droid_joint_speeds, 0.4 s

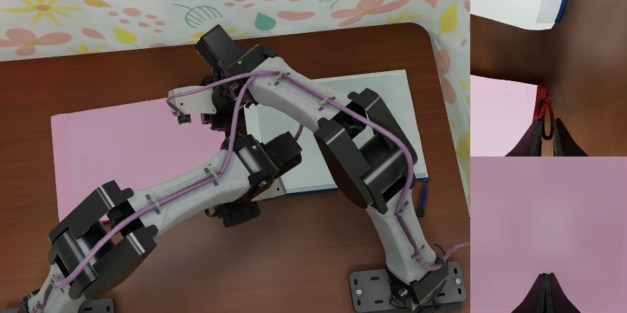R joints 35 130 94 -41 -22 -56, 353 16 22, -4 42 -90, 100 7 -1, 0. L joints -61 124 89 -66 -3 13, 181 -3 35, -4 17 -98, -96 -27 0, 8. Camera 12 -4 1018, 25 -3 -97, -10 -99 0

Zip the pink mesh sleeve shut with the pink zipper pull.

[0.00, 0.00, 0.01, -0.01, 0.00, 0.00, 1.00, 0.00, 0.03, 0.02, 0.00, 0.01, 0.00, 0.60]
